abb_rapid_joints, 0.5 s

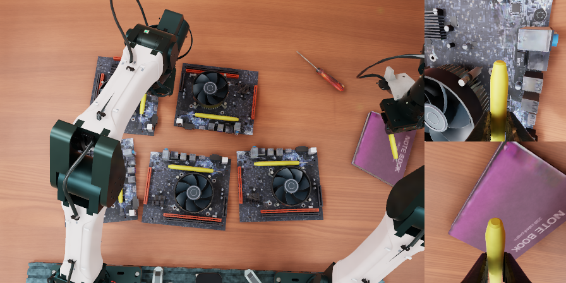R joints -20 128 111 -84 7 -32, 359 -403 100, -21 -5 -98, 21 -98 0, 10. L joints -18 137 116 -71 -20 -14, 450 166 65, 7 32 -94, -6 -94 -33, 10. Camera 148 1 863, 21 0 -98, 4 -100 1
T_ROB_R: MoveAbsJ [-19.9,127.9,111.3,-83.8,7.0,-31.6], vmax, fine, tool0;
T_ROB_R: g_MoveTo 9.9;
T_ROB_L: MoveAbsJ [-18.4,136.6,115.9,-71.3,-19.6,-13.7], vmax, fine, tool0;
T_ROB_L: g_MoveTo 10.0;

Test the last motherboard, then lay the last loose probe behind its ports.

T_ROB_R: MoveAbsJ [-21.5,133.8,115.5,-84.8,10.0,-29.6], vmax, fine, tool0;
T_ROB_R: g_MoveTo 0.0;
T_ROB_L: MoveAbsJ [-18.4,136.7,116.3,-71.3,-19.6,-13.7], vmax, fine, tool0;
T_ROB_L: g_MoveTo 0.0;
